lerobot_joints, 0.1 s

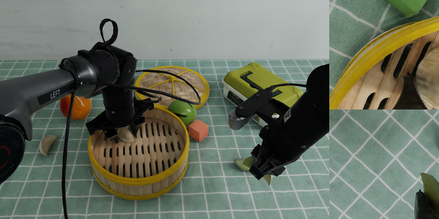R joints 21 92 -62 6 51 -25, 312 -158 97, 18 16 -97, 68 -73 0, 23. L joints -26 126 -104 7 61 -57, 449 107 41, 20 2 -98, 46 -88 7, 37. Camera 11 27 510, 74 -2 -67, -2 -100 1
{"right_j1.pos": 20.8, "right_j2.pos": 92.5, "right_j3.pos": -62.5, "right_j4.pos": 6.2, "right_j5.pos": 50.8, "right_j6.pos": -24.9, "right_grip.pos": 23, "left_j1.pos": -26.0, "left_j2.pos": 126.4, "left_j3.pos": -104.2, "left_j4.pos": 6.7, "left_j5.pos": 61.1, "left_j6.pos": -56.5, "left_grip.pos": 38}

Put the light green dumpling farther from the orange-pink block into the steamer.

{"right_j1.pos": 26.7, "right_j2.pos": 98.8, "right_j3.pos": -76.4, "right_j4.pos": 2.8, "right_j5.pos": 57.7, "right_j6.pos": -22.2, "right_grip.pos": 11, "left_j1.pos": -25.8, "left_j2.pos": 123.7, "left_j3.pos": -106.5, "left_j4.pos": 6.4, "left_j5.pos": 64.7, "left_j6.pos": -55.7, "left_grip.pos": 39}
